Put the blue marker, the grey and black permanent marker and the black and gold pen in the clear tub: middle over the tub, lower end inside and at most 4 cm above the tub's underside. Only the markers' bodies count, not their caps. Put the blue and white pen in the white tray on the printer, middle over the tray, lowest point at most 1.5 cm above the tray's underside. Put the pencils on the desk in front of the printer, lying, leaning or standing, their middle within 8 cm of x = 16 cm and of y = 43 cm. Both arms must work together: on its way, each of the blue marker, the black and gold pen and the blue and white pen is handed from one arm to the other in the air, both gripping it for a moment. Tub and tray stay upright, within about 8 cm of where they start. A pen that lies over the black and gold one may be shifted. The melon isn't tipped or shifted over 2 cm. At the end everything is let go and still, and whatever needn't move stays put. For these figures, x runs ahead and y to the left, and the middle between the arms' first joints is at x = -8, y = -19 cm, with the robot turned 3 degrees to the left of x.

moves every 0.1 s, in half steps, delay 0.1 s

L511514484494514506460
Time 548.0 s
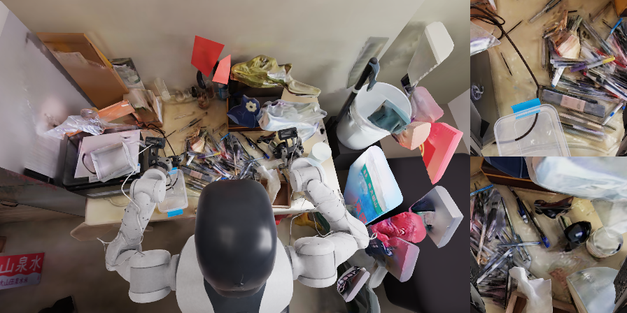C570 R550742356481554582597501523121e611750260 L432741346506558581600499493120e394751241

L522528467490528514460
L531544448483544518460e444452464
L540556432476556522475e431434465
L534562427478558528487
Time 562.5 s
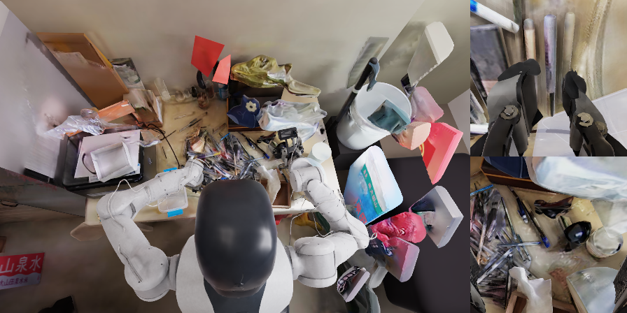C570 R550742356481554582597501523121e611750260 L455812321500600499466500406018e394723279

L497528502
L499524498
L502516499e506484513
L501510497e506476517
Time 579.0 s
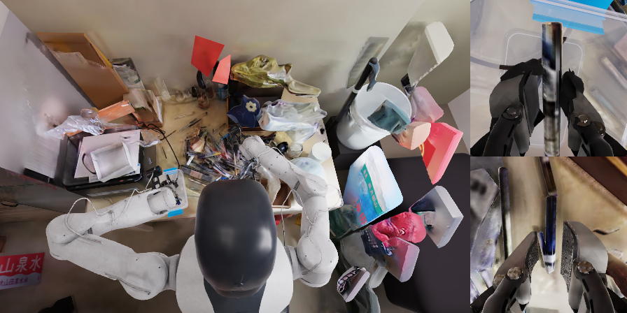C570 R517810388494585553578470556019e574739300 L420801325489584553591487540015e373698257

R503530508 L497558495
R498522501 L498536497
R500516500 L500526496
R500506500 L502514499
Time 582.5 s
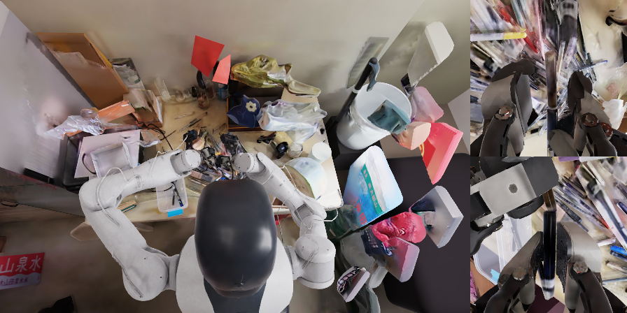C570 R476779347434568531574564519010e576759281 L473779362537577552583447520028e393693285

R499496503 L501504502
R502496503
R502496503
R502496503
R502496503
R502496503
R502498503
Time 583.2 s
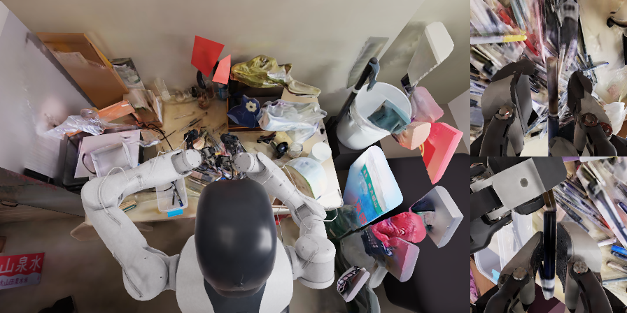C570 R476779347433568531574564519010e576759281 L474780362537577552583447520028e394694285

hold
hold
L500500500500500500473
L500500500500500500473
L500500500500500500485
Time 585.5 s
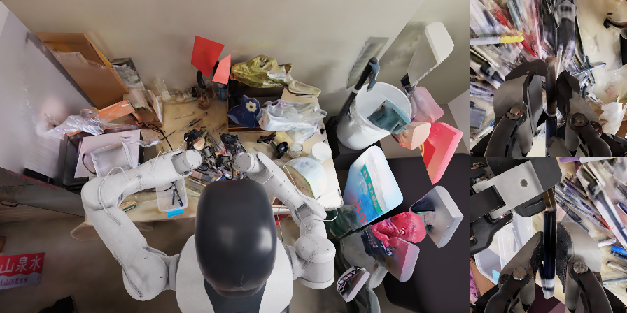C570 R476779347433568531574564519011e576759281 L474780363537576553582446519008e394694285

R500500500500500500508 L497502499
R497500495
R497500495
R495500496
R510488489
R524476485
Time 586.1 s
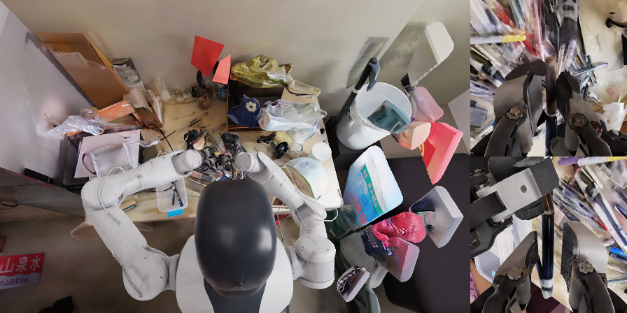C570 R477778348434568532575564518020e577758281 L474780362537576553582447520008e394694285

R551486510509492487500 L480480491499506506493
R572506533516486476500 L462462484499510510493
R579526559520484468500 L438434477503514517493
R574544569520484464500 L424418465502520522493
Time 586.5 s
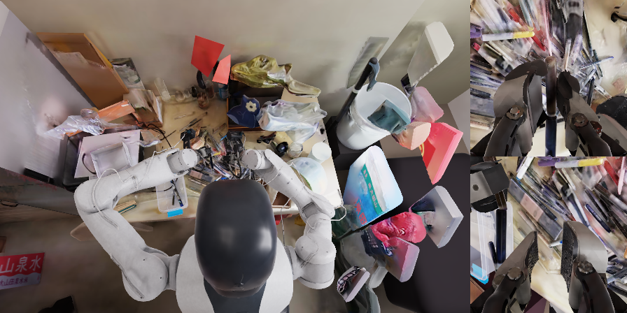C570 R488777352439572533580554528020e584754284 L468775360535579550586451516008e390689281

R572552573519484462500 L417408465503520524493
R571550571520482464500 L416406468505518523493e455458424
R569556568520482464500e498480520 L418410467502520522493e457470421
R566566567518484465500e491486515 L418410467504520521493
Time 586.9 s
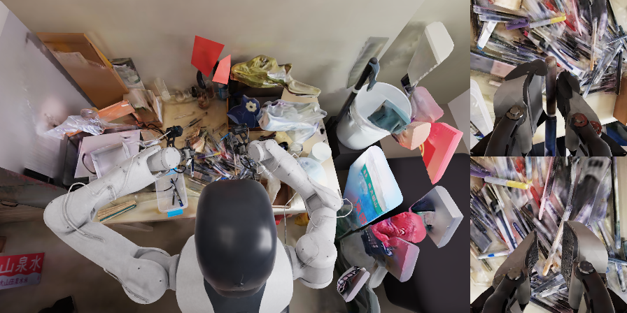C570 R503787367455581539585526545020e587746290 L451759351528584545594467502008e381679267

R542568549512486471500 L412416473506518520493
R525564536511488476500 L406424474503518519493
R510548520508490483500 L396436480503518517493
R506538510504494488500 L387444486505518516493
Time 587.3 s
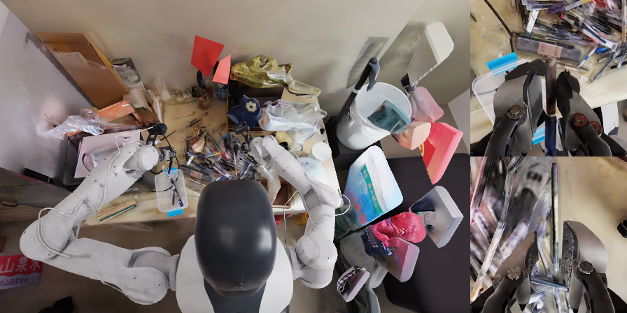C570 R512800378468584544584504555020e585745292 L432744345522588542597482486008e375676252

R498518504502496496500 L381460492503516512493
R496508498 L380468497502514511493e481542458
R495504496 L375478500501512509493e485540469
R497504495 L377484504501512506493
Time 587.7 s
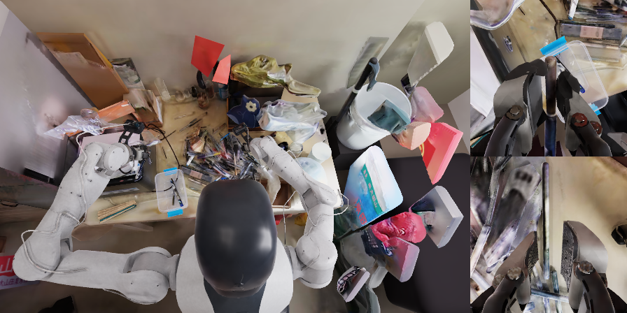C570 R512803379470584545583500556020e584745293 L408736342519589540596492473008e371681242

R497504495 L373490504503512508493
R497504495 L373490504503512508493
R497504495 L391490503501510506493
R497504495 L407494502500508507493
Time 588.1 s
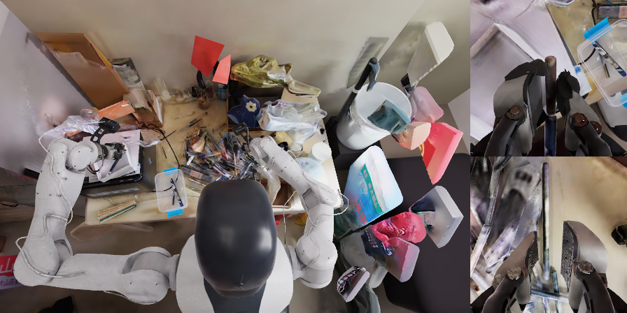C570 R512803379470584545583500556020e584745293 L384734342519590539593497462008e369685239

R498502497 L436496503499506506493
L456498502
L479500501
L494500501
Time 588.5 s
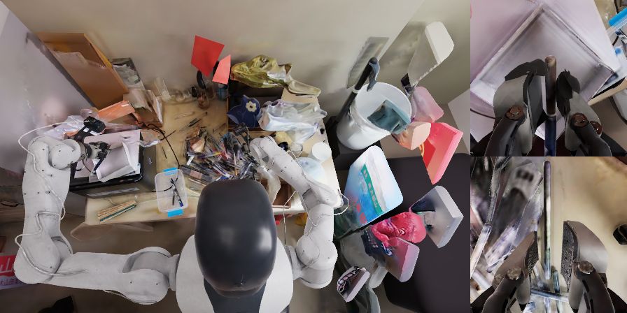C570 R512803379469584545583500556020e584745293 L371733343518590539591499459008e370684240

hold
hold
hold
R503516493494500494500 L506522510
R506530487487502491500 L509544522501498502493
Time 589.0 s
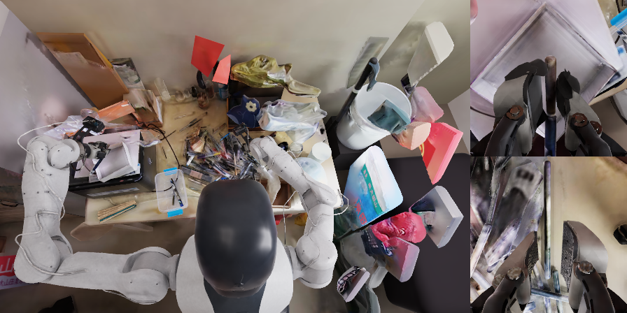C570 R512804378470585544583500557020e583745293 L371734343518590539591500459008e370684241

R508544486485502491500 L507574519
R509554487484500489500 L509590514498498501493
R506546494490500492500 L505580504
R501530502 L503558498
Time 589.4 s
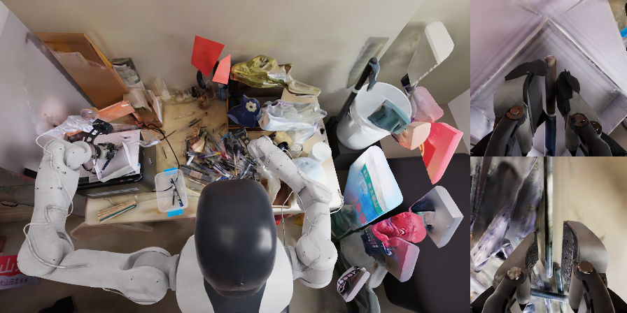C570 R514813375476591535583500556020e579745294 L372747347517590540592500461008e370685243

R500518504 L502534499
R500516500 L502524499
R500508500 L500512500
L500504500
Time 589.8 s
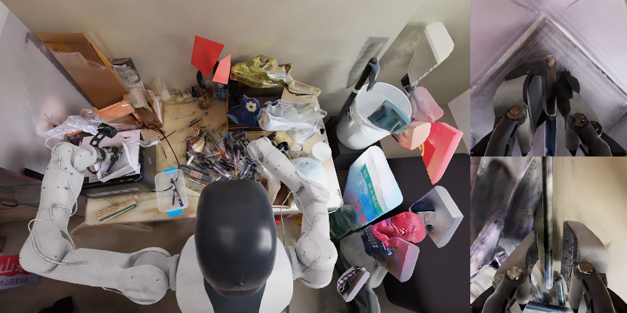C570 R514817375477591534583500556020e577746294 L373754347517590539592500461008e370685244

hold
hold
R501504502500500500480 L501500502500500500519
R501506502500500500480 L501500502500500500519
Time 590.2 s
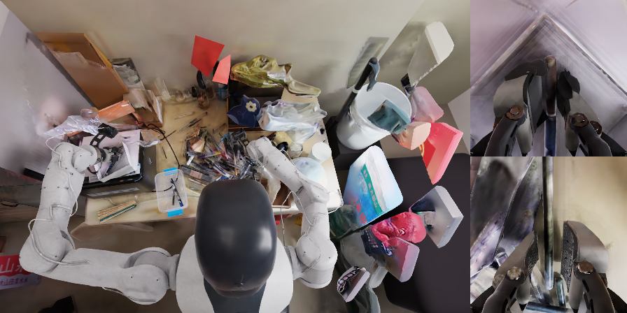C570 R514817376477591535583500556014e577746294 L373754347517591539592500461009e370685244

R499504498500500500491 L500474496500500500515
R501504497500500500495 L501446490
R501504497500500500495 L517408489503496498500
R501504497499500498495 L532388487502494496500
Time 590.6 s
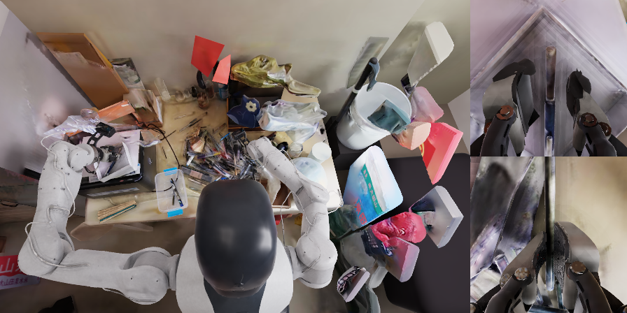C570 R514817376476591535583500556006e577746294 L373748345516591538592500462026e370685242

R504480500499508498495 L574418494503490493500
R508456502499518498495 L607458497501484490500
R497412502500514504495 L625492492498484489500
R487382499501506509495 L625502497498482489500
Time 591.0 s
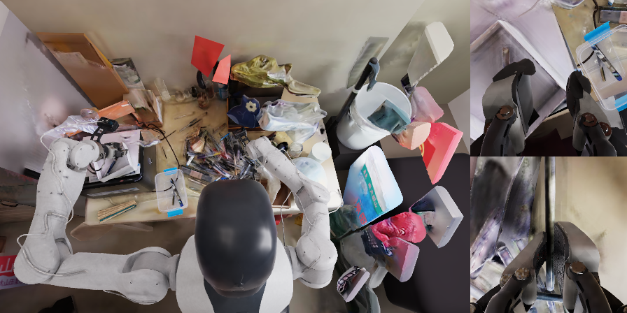C570 R515812375480592535587500550006e578745295 L388735343517590539596494472026e370684240

R453394478494508525495 L628510497496482490500
R424420453488514538495 L627516499496484490500e507496533
R409444434484516543495 L624526502497484488500e509500541
R407450431484516543495 L625536507497484483500
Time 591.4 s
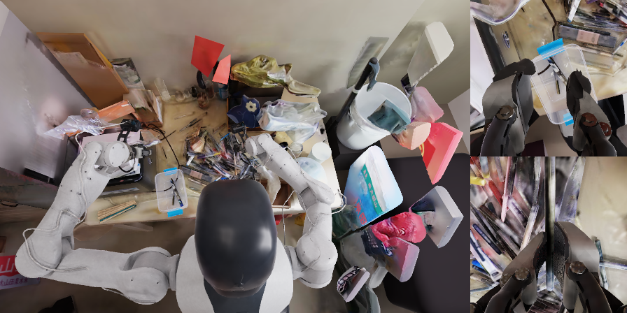C570 R504794368466588532589520541006e581745294 L414737344518590540598485488026e371682245

R405450432483516544495 L618546511497484483500
R404450430484516546495 L613552514498484482500
R418456441487514539495 L606562518499484479500
R432464448487512532495 L603570521498484478500
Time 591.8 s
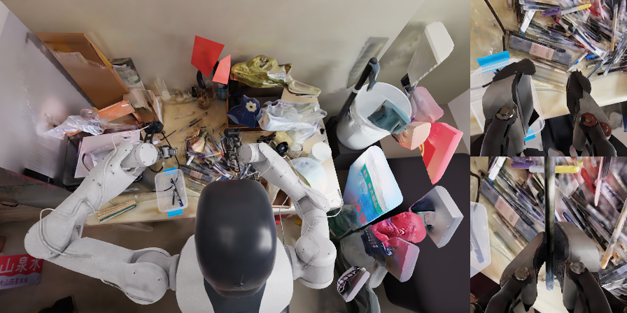C570 R485784354443578527582550527006e578753287 L437746347525587543596471501026e375682256

R453474466492508524495 L599576523497484476500e523550566
R468480475495506518495 L597578527498484478500e527562566
R486490490497504507495 L592578527498484478500
R493494497 L591578525498486478500
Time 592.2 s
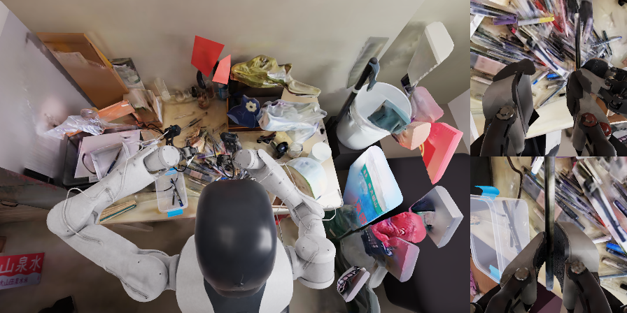C570 R476780348434570527575563519006e574759282 L457760354534582546589456513026e380691269

R498496501 L573574530499490484500
R501496502 L558574532499496491500
R501496502 L539558532
R501496502e491506494 L526548526
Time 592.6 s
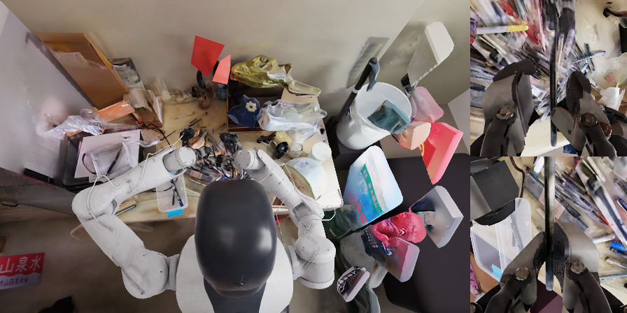C570 R476779347434570526575564519006e574759282 L471775360539578548583447518026e388700279

R501496502e490508492 L514532519
R498496501 L510524512
R498496501 L504512507
R499496503 L499504503
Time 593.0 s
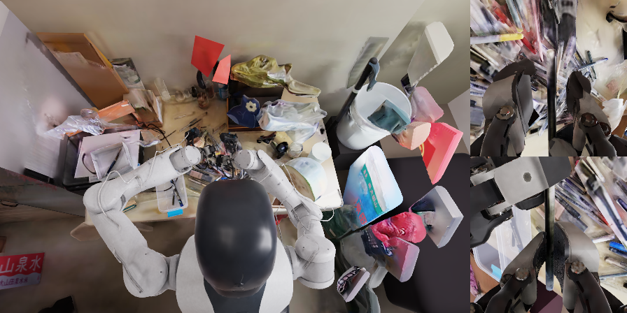C570 R476779347434570527575564519006e573760281 L475781363540578548583447519026e392704284

R499496503
hold
hold
hold
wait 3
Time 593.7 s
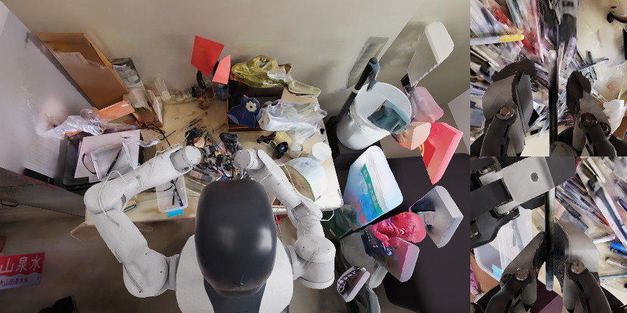C570 R476779347434570527575564519006e572760281 L475781364539578548583447519026e392704284

hold
L500500500500500500474
L500500500500500500475
L500500500500498500487
L498502501498498501493
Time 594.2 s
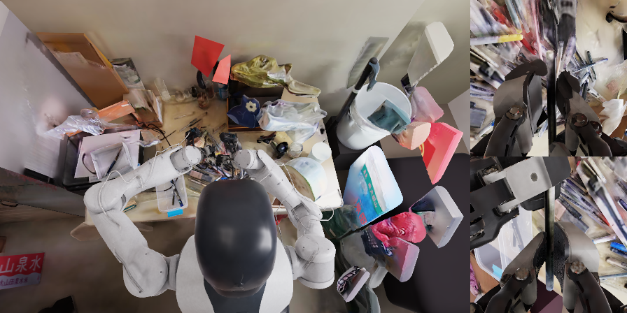C570 R476779347434570527575564519006e572760281 L475781364540578548583447518008e392704284

L498502501498500501493
L498502501500500500493
hold
hold
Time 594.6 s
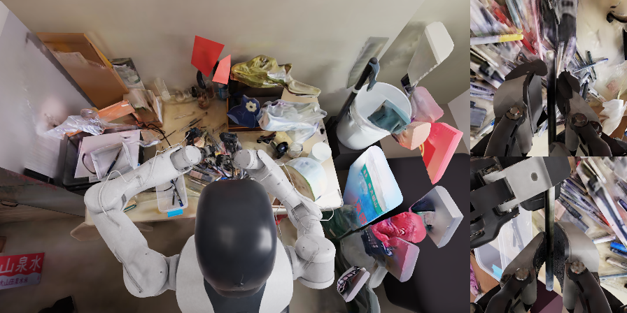C570 R476779348434570527575564519006e572760281 L475781364540578548583447519008e392704284

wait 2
R502500499501500502525
R502500499501500502525
R499502498498500501519
R498502497
hold
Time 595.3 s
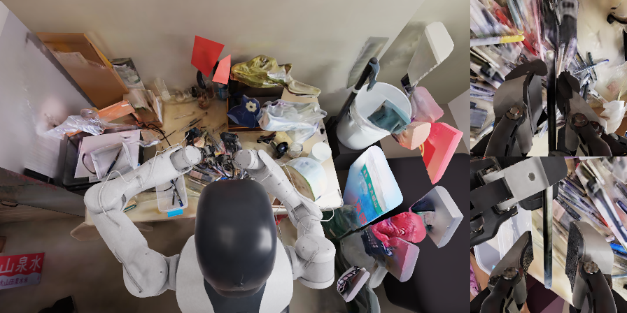C570 R476779348433569527575564519029e573760281 L474781364539578548583447519008e392704284

hold
R498500497
R511486491
R525472487
R543454485 L479496485500500507493
R554444480 L458494470500500514493
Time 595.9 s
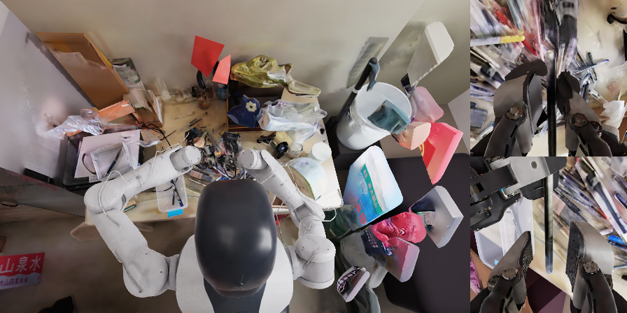C570 R480775346433570526574564518030e576759281 L474781363538579548583448519008e391704283

R550444483 L428490453502498522493
R543452485 L411488440503500527493
R529468489 L405486435504500528493
R520478494 L405486435504500528493
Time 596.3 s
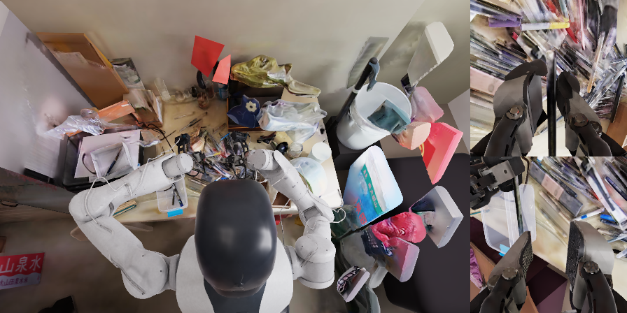C570 R489765342433570527574564518030e583757280 L458780353524584549591463519008e384699275

R508490495 L405486435502500529493
R503496498 L405486435502498529493
L406490434504500528493
L407498431501500528493
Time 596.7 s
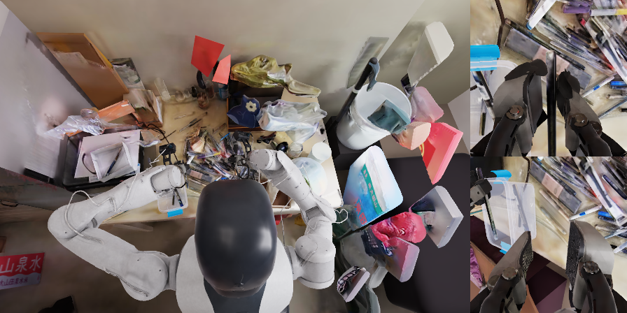C570 R491763342433569527574564518030e585756280 L437778340505586551597483519008e376694262

Re510490505 L421506438499498522493
Re511490507 L438508449501498516493
L458508463502500511493
L471508473500500507493
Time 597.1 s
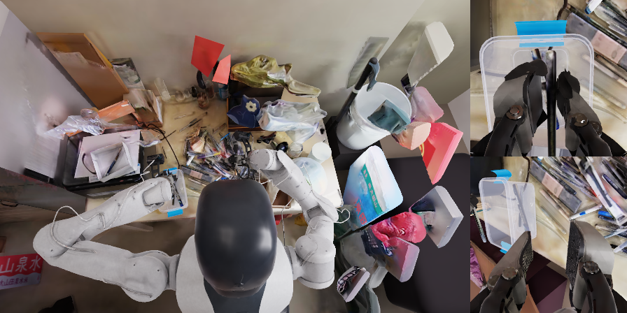C570 R491763342433569527574564518030e587755281 L422779329491585552598498520008e371692250

L487504487
L497500495
hold
hold
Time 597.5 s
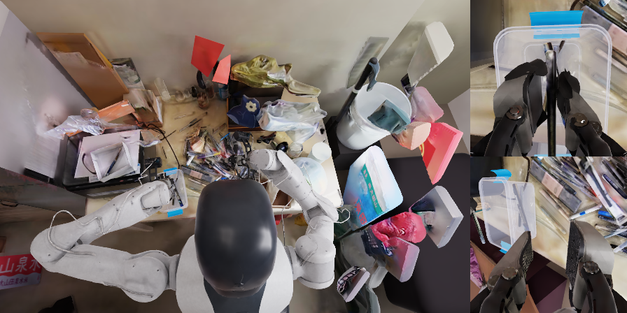C570 R491763342433569527574564518030e587755281 L419780326489585552598500520008e370693247

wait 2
L500522500
L501546497502496499493
L503574493
L502588496
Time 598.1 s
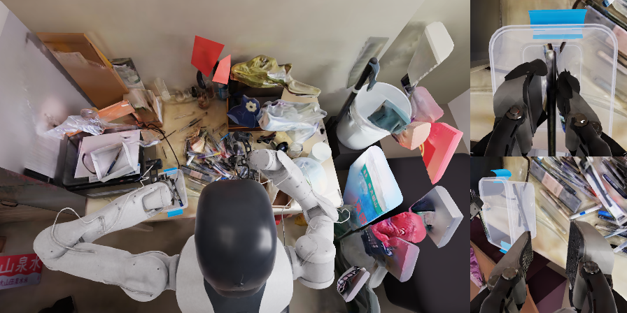C570 R491763342433570527574564518030e587755281 L419785327488584553598500522008e371695249

L501594494
L501592494
L502574496
L501554497
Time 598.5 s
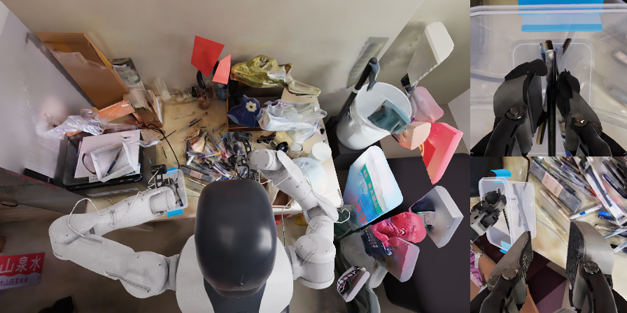C570 R491763342433570527574564518030e587755281 L419803326488584553598500522008e373701257

L501534502
L503522501
L504510502
L503504501
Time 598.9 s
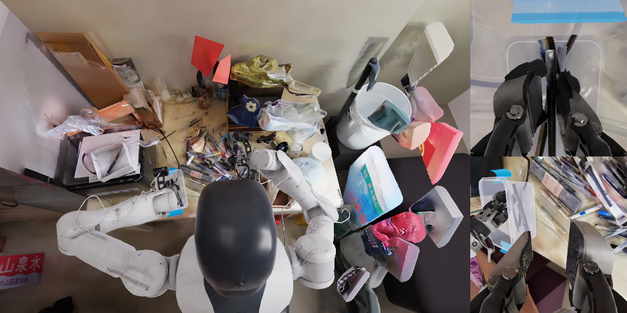C570 R491763342433570527574564518030e587755281 L419809326488585552598500522008e374704259

hold
hold
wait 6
L500500500500500500517
L500500500500500500517
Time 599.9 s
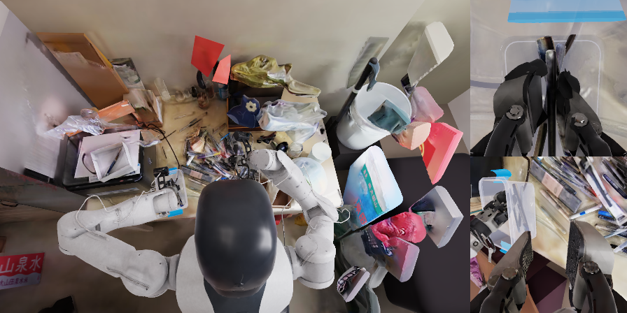C570 R491763342433570527574564518030e587755281 L419809326488585552598500522009e374704260

L500500500500500500513
hold
hold
hold
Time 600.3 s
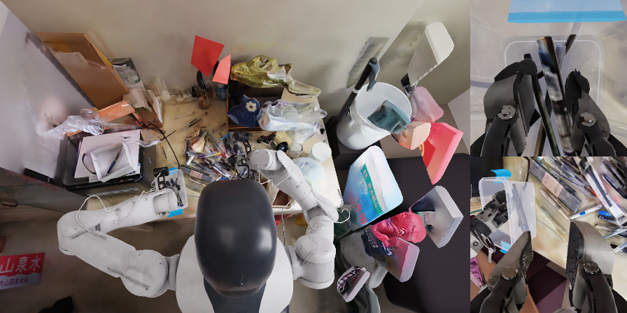C570 R491763342433570527574564518030e587755281 L419809326488585552598500522023e374704260

hold
L500472500
L500442500
L499402503
